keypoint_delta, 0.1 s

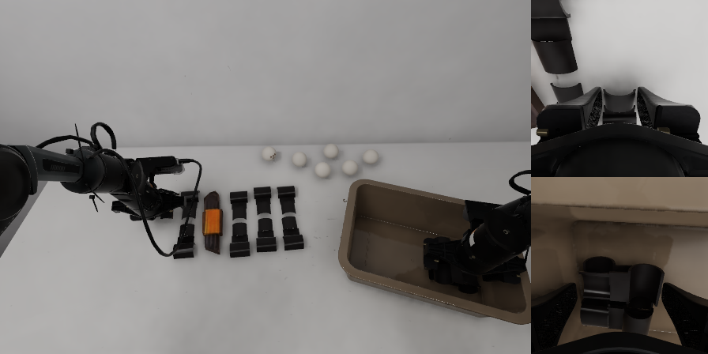R 355 550 246, 13 98 15, -96 9 27, 93. L -248 562 386, -2 95 31, -100 0 -7, 36. Camera 586, -1 75 66, 100 2 0

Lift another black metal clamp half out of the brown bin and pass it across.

R500502499496500499504499498 L502512496505502491495502491
